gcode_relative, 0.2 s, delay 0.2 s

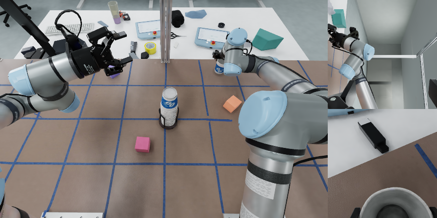R 926 -374 82, 46 -20 -86, -42 -91 -2, 80. L 606 116 428, 51 -86 0, 0 0 100, 88. Camera 201 0 734, 49 0 -87, 1 -100 0

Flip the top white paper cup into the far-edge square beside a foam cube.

T1 G91 G1 X0.3 Y0.4 Z0.6 A0.0 B0.0 C0.0 S79.6
